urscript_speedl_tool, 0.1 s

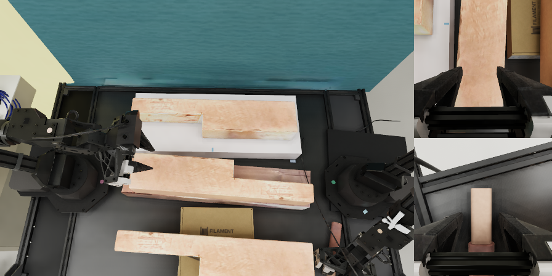R 366 900 -91, -13 89 -43, -96 -1 28, 44. L -137 629 187, 63 77 -2, -2 -1 -100, 41. Camera 915, 0 94 35, 100 0 0

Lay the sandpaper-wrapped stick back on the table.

speedl(in_tool([0.003, 0.000, -0.062, 0.01, 0.00, 0.05]), a=5) # right
rq_move(57) # right
speedl(in_tool([0.000, 0.000, 0.000, 0.00, 0.00, 0.00]), a=5) # left
rq_move(66) # left
